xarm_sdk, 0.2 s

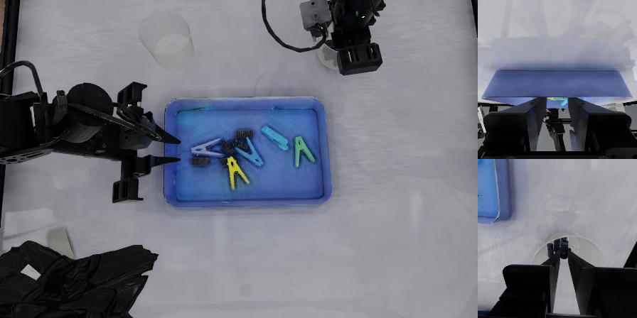R 218 -158 44, 1 1 -100, 99 12 1, 12. L 32 129 40, -2 -78 -63, 100 -2 0, 25. Camera -128 27 707, 21 -1 -98, -3 -100 0
right.set_servo_cartesian([218.1, -157.9, 44.4, 179.5, -0.3, 97.0])
right.set_gripper_position(123)
left.set_servo_cartesian([32.5, 129.1, 39.7, -179.7, 51.0, 89.2])
left.set_gripper_position(269)

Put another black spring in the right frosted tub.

right.set_servo_cartesian([218.0, -158.0, 44.3, 179.6, -0.3, 96.9])
right.set_gripper_position(0)
left.set_servo_cartesian([32.2, 129.3, 39.8, -179.6, 50.9, 89.1])
left.set_gripper_position(274)
